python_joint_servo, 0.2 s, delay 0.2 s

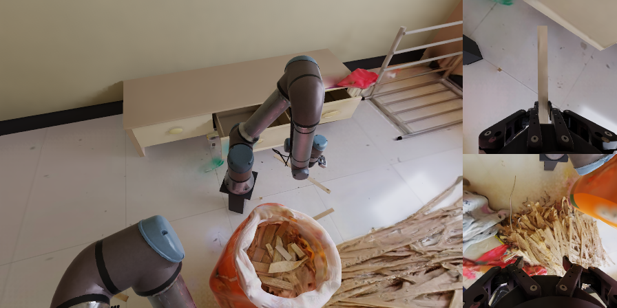R joints 45 -126 110 -95 -69 -42, 381 -444 731, 49 1 -87, -3 100 -1, 88. L joints 104 -61 141 -169 -86 39, 318 627 193, -3 5 -100, 41 91 3, 23. Camera 139 -183 1349, -18 56 -81, 95 30 0
right.servo_j([0.794, -2.206, 1.925, -1.665, -1.213, -0.732])
right.gripper.move(0.088)
left.servo_j([1.821, -1.059, 2.464, -2.954, -1.506, 0.686])
left.gripper.move(0.023)

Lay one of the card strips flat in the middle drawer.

left.servo_j([1.954, -1.430, 2.510, -2.628, -1.456, 0.617])
left.gripper.move(0.000)
